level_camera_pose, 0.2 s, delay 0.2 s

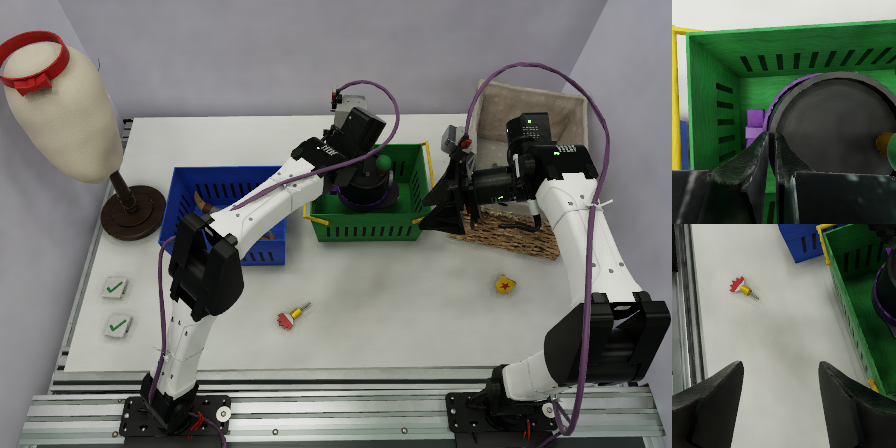R 155 670 448, -91 39 12, 21 20 96, 52. L 12 762 629, 2 61 80, 100 3 -5, 5. Camera 941, 0 85 53, 100 0 0
R539668362409539512521520596052 L503691407502561580600503495005

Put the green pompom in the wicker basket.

L499666402508555583600495495000
